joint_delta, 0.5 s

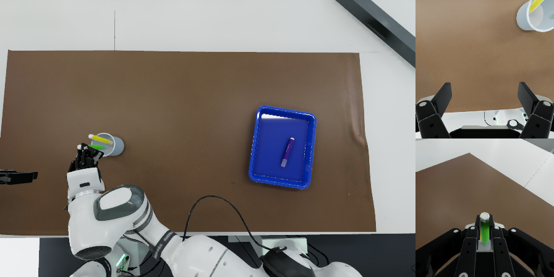R joints 59 41 1 -70 -60 152 60, 479 365 218, 69 45 -56, 63 -75 17, 16. L joints 23 -28 -10 -132 -5 106 24, 402 515 261, 0 0 -100, -9 -100 0, 86. Camera 442 -23 870, 10 -3 -99, -1 -100 3

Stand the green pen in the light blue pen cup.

R536555449511432537603484 L500500500500500500500501
